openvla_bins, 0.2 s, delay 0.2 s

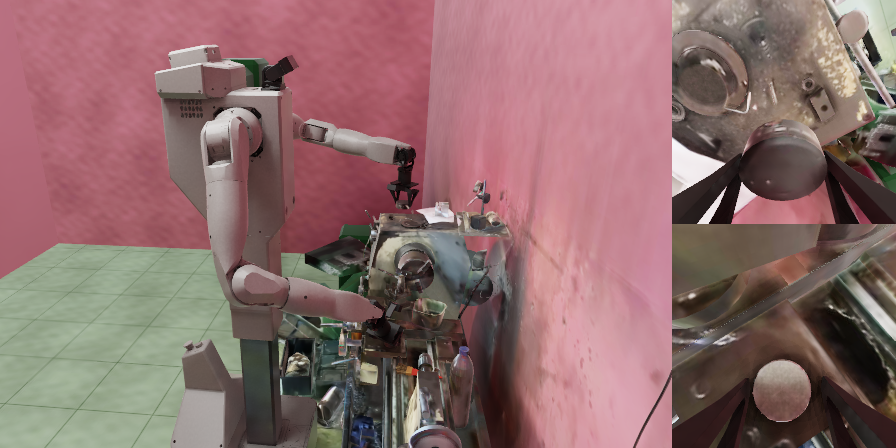R 192 405 1767, 39 58 72, 77 22 -60, 60. L 294 -92 2206, -1 94 35, -77 -23 60, 65. Base. Head 5 60. Camera 1024, 0 -94 -34

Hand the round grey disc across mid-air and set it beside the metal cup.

129 117 131 129 127 125 174 126 129 119 119 128 127 69 128 128 128 128 128
